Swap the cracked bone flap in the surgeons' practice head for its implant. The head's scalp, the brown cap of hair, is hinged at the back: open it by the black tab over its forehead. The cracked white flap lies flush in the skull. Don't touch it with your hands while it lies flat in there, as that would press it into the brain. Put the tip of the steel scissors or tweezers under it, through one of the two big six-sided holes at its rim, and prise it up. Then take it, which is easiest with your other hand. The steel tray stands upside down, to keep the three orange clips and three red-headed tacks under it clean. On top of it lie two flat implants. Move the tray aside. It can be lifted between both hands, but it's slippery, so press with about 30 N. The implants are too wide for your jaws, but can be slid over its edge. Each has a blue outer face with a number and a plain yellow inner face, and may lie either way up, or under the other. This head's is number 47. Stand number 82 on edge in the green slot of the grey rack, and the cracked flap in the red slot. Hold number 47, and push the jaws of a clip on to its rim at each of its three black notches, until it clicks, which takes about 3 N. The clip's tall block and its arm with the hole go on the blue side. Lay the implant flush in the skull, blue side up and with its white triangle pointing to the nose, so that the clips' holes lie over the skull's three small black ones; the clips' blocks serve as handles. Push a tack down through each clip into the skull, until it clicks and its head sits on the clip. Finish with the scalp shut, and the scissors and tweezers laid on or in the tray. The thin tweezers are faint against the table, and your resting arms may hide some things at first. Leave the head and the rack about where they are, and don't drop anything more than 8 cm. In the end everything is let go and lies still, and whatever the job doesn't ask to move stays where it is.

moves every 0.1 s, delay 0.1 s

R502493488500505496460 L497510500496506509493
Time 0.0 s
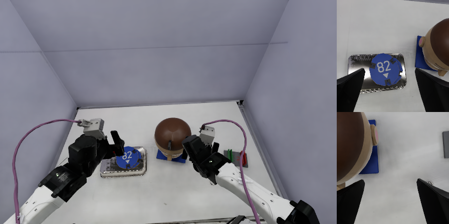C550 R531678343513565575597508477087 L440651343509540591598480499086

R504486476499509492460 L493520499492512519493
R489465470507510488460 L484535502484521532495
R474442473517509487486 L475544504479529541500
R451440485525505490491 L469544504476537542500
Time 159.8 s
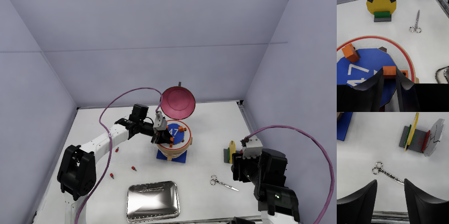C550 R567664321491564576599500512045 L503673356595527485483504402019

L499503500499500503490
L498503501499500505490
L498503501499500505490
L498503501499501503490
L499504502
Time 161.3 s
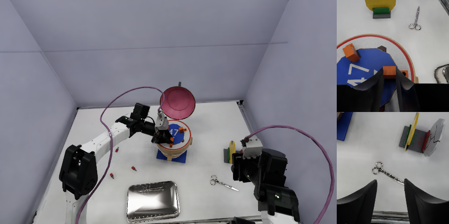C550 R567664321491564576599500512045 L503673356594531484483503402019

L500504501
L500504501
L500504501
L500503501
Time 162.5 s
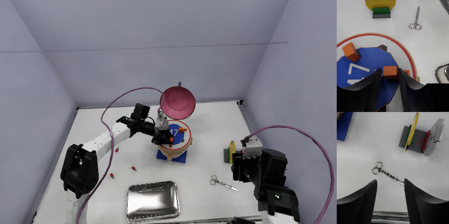C550 R567664321491564576599500512045 L503674357594530484482503402030

hold
L499499499
L499499499
R501513502494490492500 L493488497498499502500
R502527504488480483500 L487477495496500503500
R501549505478466477500 L482464496495499504500
R499566504470456473500 L479451498496498503500
R496574498466449473500 L471454505490488508500
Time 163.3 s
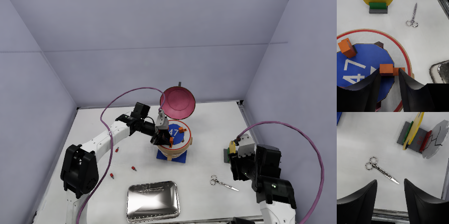C550 R567670323488573567596490528045 L501673356592535483484496401030

R494576490465445474500 L461464509483478514500
R492569481468447480500 L447481507474467520500
R492561475471450484500 L440487504470460524500
R494548473476462490500 L436488498470454524500
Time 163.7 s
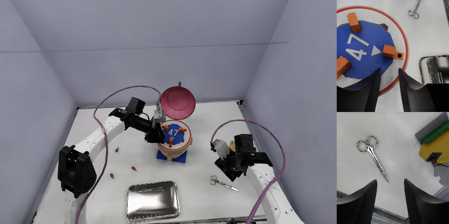C550 R565691325483593532568488572045 L491672357587549493505477403030

R494537474479472494500 L435494493469451524500
R497523476486482497500 L434503490469448523500
R498514479489489498500 L434507491471445522500
R498509479491492499500 L433512491474443521500
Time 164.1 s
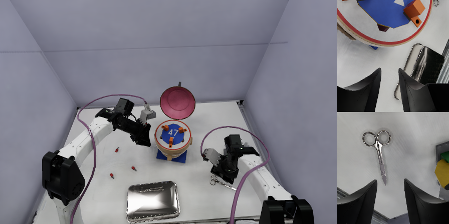C550 R564700323484598515548494588045 L473676354569572509554458427030

R498509479491494499500 L433515490478441521500
R497509479492495500500 L434518488483439520500
R497509480492496500500 L434522487487438520500
R498508481492497500500 L432527485491437521500
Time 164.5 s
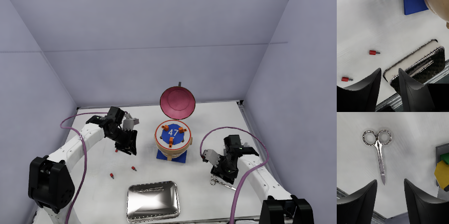C550 R564701323485598514545494589045 L452687346539591514591464479030

R499505486494498500500 L432529487496436522500
R499502492496499500500 L436528485500440521500
R499502496 L441526483503445520500
L456515488506459514500
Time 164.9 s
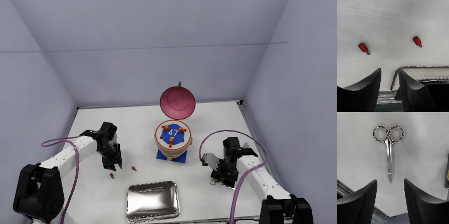C550 R564702319485599508543499590045 L433701333505599510594492534030

L469507494507471509500
L484498506509482504500
L493493513509489500500
L497490516509493498500
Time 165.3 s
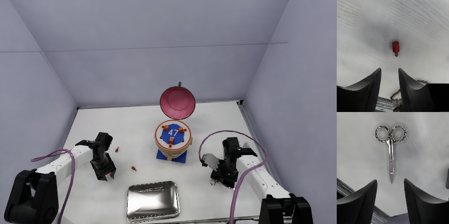C550 R564703318485599507542500591045 L424707326489599507582505557030

L499489515508494498500
L499489514508495498500
L499489513508496498500
L500490512507497498500
